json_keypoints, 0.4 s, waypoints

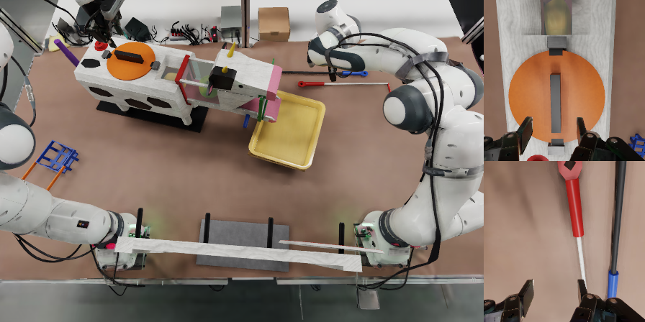R 680 -402 127, -5 -38 -92, 99 -13 0, 51. L 584 441 434, 0 0 -100, -97 25 0, 51. Camera -85 10 1040, 35 2 -94, 0 -100 -2
{"right": {"points": [686.2, -356.1, 237.6, 645.2, -397.2, 126.7, 715.6, -406.4, 126.8]}, "left": {"points": [583.0, 441.2, 554.4, 549.2, 450.3, 434.3, 617.8, 432.6, 434.6]}}

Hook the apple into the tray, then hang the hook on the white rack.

{"right": {"points": [720.9, -316.3, 186.9, 685.7, -365.3, 77.4, 756.2, -365.3, 77.4]}, "left": {"points": [582.9, 441.4, 553.9, 549.1, 450.3, 433.8, 617.4, 432.7, 434.0]}}
